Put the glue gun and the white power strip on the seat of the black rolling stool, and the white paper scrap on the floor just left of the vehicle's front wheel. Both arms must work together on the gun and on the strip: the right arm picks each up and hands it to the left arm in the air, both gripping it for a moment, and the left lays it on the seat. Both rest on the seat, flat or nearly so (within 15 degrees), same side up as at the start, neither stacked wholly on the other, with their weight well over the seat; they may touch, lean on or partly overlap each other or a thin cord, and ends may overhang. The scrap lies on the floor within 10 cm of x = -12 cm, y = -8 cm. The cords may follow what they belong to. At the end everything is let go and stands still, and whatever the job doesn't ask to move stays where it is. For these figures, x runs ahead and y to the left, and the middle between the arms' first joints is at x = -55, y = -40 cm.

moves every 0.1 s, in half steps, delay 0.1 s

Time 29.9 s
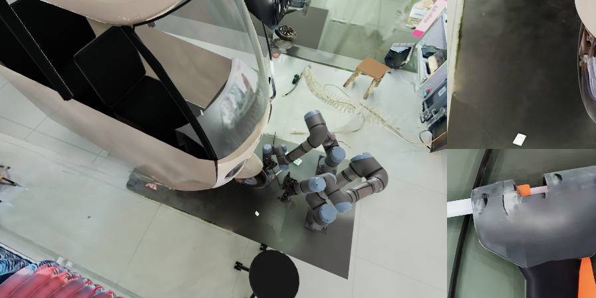C560 R593978465515597479416501445087 L579845368456588517535499594087

R493492513500500500491
R489492519500500500481
R483490520498500501480
R484492517498500501486
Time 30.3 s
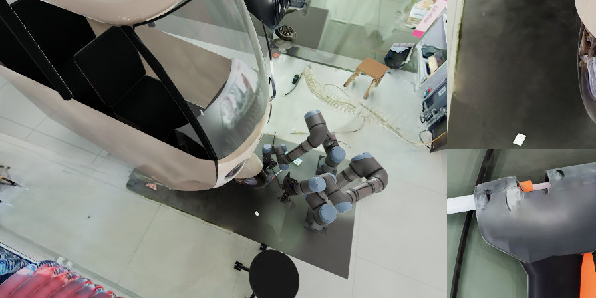C560 R592977466515597479416501445078 L579845368456588517535499594087

R483496515498500501484
R482498514498500501489
R483502511500500500494
R482506509500500500488
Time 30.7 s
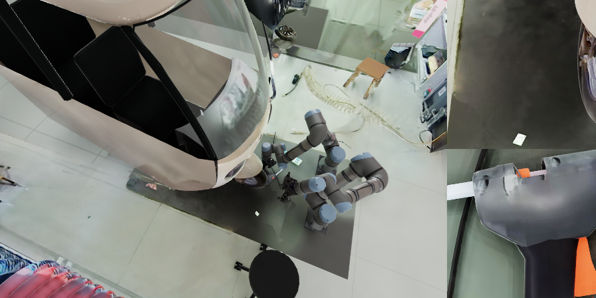C560 R591977468514597478416500445066 L579845368456588517535499594087

R484508508500500500491
R486508507500500500494
R488508506500500500494
R490510503
